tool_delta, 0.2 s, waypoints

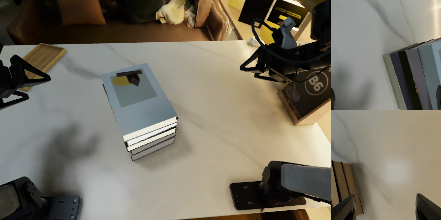R 255 347 390, -46 74 49, 86 50 6, 61. L -320 341 306, 43 70 57, 81 -58 11, 98. Camera 567, 2 81 58, 100 -3 0

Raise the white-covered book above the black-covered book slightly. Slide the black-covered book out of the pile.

R497470523528502506499 L487524514469502492500
